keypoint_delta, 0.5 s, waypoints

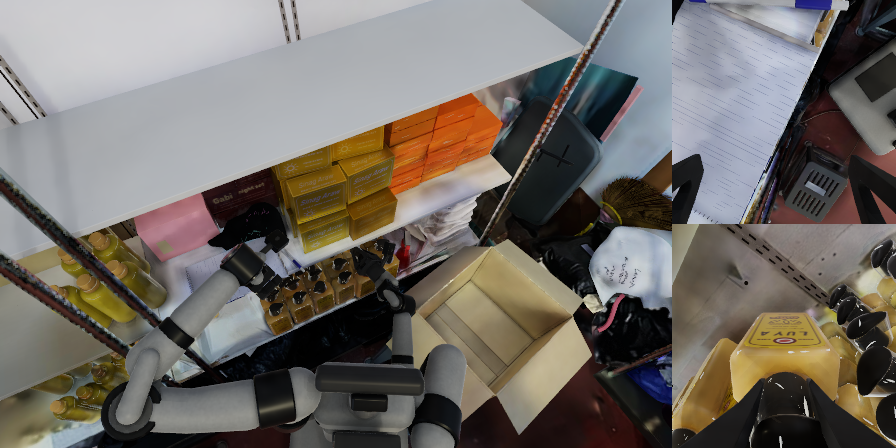R 64 1162 635, -60 6 80, 55 76 35, 26. L -197 889 417, 1 96 28, 74 18 -65, 89. Camera 1441, 0 84 54, 100 0 0

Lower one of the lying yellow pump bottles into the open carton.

R611396454447551412414509404
